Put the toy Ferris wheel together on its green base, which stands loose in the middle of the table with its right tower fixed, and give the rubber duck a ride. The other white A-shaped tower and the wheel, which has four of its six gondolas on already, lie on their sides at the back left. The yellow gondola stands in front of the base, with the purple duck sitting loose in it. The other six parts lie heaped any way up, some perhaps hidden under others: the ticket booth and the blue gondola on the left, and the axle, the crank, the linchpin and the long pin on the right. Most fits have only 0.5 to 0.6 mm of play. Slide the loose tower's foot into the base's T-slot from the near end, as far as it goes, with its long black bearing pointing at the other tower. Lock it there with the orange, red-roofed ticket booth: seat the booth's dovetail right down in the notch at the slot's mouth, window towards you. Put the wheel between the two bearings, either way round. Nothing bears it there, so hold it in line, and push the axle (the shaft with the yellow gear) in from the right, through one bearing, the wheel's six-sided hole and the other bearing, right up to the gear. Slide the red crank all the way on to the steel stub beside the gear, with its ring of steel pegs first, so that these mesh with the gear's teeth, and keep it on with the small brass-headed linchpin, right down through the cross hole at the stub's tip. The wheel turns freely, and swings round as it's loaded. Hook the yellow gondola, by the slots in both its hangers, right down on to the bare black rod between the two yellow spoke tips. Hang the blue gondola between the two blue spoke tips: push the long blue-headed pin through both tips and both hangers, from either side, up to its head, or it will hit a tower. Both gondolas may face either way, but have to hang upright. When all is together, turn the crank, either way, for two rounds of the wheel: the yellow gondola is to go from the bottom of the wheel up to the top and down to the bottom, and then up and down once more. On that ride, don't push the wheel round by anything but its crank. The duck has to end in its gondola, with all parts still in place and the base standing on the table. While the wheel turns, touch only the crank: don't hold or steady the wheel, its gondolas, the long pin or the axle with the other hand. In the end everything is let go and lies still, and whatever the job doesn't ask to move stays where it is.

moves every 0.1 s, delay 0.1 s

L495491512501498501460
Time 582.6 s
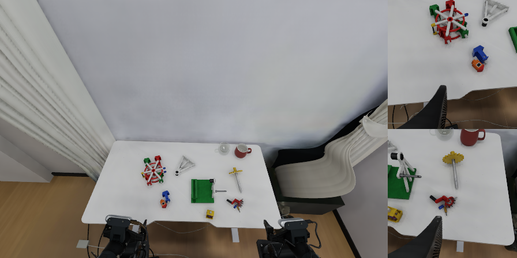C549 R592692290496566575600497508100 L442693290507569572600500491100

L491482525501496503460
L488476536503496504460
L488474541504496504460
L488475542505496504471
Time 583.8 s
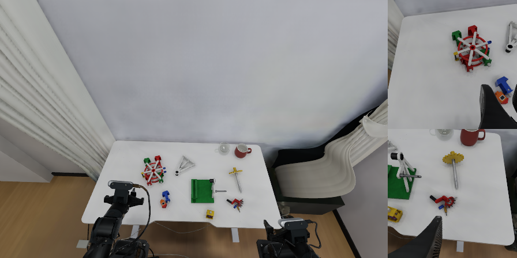C549 R592692290496566575600497508100 L435682319493567574599512498023

L500489535504501503500
L501492536504502503500
L502494540504502503500
L503495546504503503500
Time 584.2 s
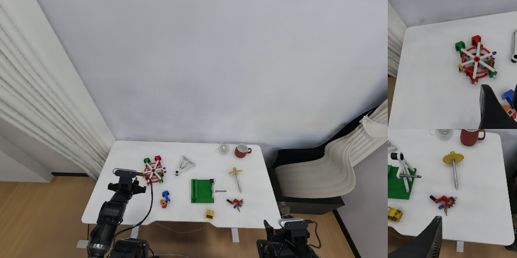C549 R592692290496566575600497508100 L435681330492566575599516497023

L502495535504502502500
L504497535504503502500
L506501538504504502500
L508502544504504503500
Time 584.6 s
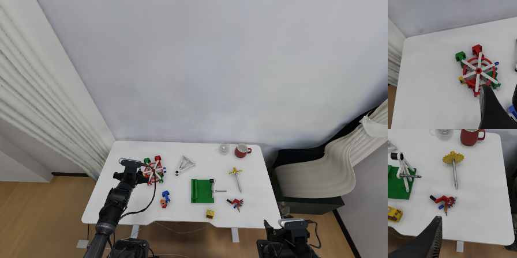C549 R592692290496566575600497508100 L436682342493564576598519493023

L506500534504503502500
L508504533504504501500
L511506536504505501500
L514510542504506501500
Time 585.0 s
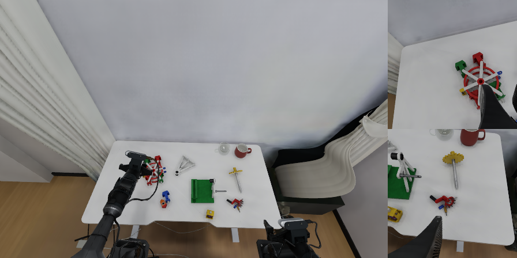C549 R592692290496566575600497508100 L438686353494564577597522490023

L511505532503505501500
L514507530503506500500
L516511532503507500500
L519517536503508500500
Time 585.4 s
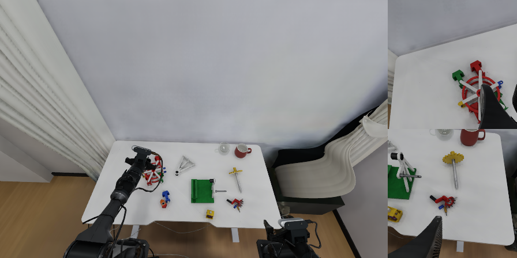C549 R592692290496566575600497508100 L441690363497563578596523485023

L516511528503506500500
L517512526503506499500
L518516527502507498500
L521521531502509498500
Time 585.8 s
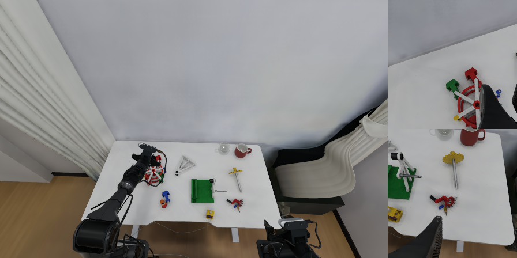C549 R592692290496566575600497508100 L445697372501563578595524479023

L517515524502507499500
L518516522503507499500
L519520523503507499500
L522525526503508498500
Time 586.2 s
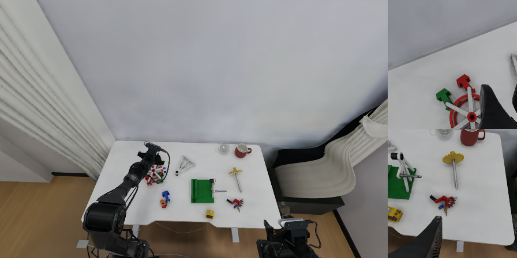C549 R592692290496566575600497508100 L450706379508563577593523472023

L517517520503505498500
L517518518502505498500
L519522519502506497500
L522528520502507497500
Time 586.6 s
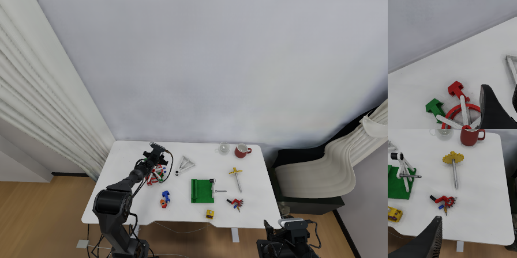C549 R592692290496566575600497508100 L455715384514563576591522466023

L518520515502506497500
L519521513502506496500
L521524513502507496500
L524530513502508495500
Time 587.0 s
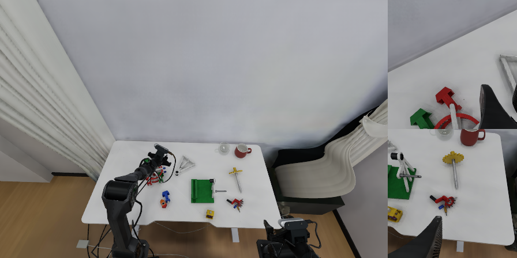C549 R592692290496566575600497508100 L460725388520563575590519460023

L519522510502506496500
L520522507501506495500
L522525506501506495500
L525531506501507494500
